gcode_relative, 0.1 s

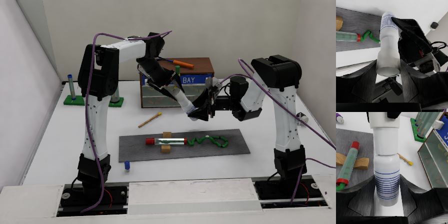R 342 -29 99, 10 99 -3, 97 -9 24, 42. L 328 26 179, 16 -53 -83, 49 -69 54, 39. Camera -765 120 822, 83 -5 -55, -5 -100 0

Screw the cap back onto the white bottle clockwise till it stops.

T1 G91 G1 X0.0 Y0.0 Z0.0 A0.0 B0.0 C0.0 S0.0
T2 G91 G1 X0.2 Y-1.6 Z-2.4 A-0.1 B-0.1 C-0.1 S0.0
